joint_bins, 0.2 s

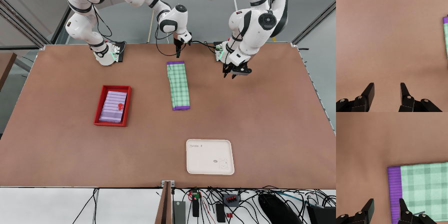R joints 67 28 22 -112 -15 138 8, 19 89 86, 1 0 -100, 100 1 1, 46. L joints 7 -35 -30 -156 -19 123 2, 335 397 235, 1 0 -100, -16 -99 0, 46. Camera 825 23 939, -33 -1 -94, 0 100 -2

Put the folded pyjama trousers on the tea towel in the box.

128 130 128 129 128 128 127 131 127 127 129 128 128 128 129 133
